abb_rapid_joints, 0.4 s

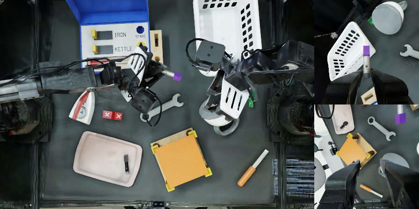R joints -21 -17 14 24 71 5, 35 -118 283, -25 45 -86, 82 -37 -43, 37. L joints 15 0 26 -2 13 58, 122 -11 189, 17 -77 -62, -67 37 -64, 11. Camera 0 -2 857, 4 1 -100, 0 -100 -1
T_ROB_R: MoveAbsJ [-20.5,-17.4,14.4,24.3,71.4,5.4], vmax, fine, tool0;
T_ROB_R: g_MoveTo 37.0;
T_ROB_L: MoveAbsJ [14.6,-0.4,25.7,-2.2,12.9,58.1], vmax, fine, tool0;
T_ROB_L: g_MoveTo 11.2;

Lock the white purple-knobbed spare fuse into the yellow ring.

T_ROB_R: MoveAbsJ [-36.4,-7.9,8.6,45.1,61.0,8.7], vmax, fine, tool0;
T_ROB_R: g_MoveTo 35.6;
T_ROB_L: MoveAbsJ [10.5,-9.1,41.1,-25.6,-19.5,40.2], vmax, fine, tool0;
T_ROB_L: g_MoveTo 0.0;
